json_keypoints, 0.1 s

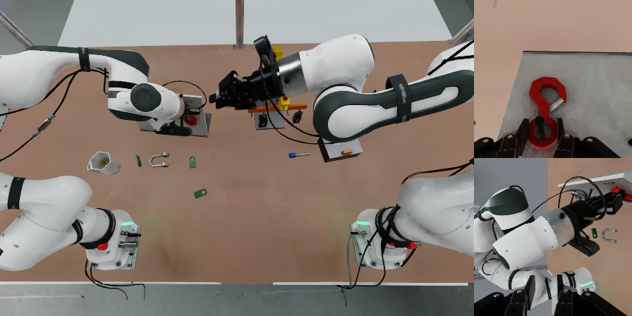R 289 75 456, -3 90 -43, 4 -43 -90, 30. L 436 222 182, 45 -6 -89, 10 99 -1, 37. Camera -53 19 935, 36 1 -93, -1 -100 -1
{"right": {"points": [292.7, -32.9, 508.2, 287.6, 86.0, 478.6, 289.4, 64.3, 433.6]}, "left": {"points": [381.1, 228.8, 288.8, 438.5, 250.2, 181.8, 432.6, 193.4, 182.5]}}

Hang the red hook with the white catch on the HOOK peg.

{"right": {"points": [292.9, -33.0, 508.1, 287.7, 85.9, 478.9, 289.5, 64.1, 433.3]}, "left": {"points": [381.2, 228.8, 289.0, 437.1, 234.4, 182.1, 434.4, 209.2, 182.4]}}
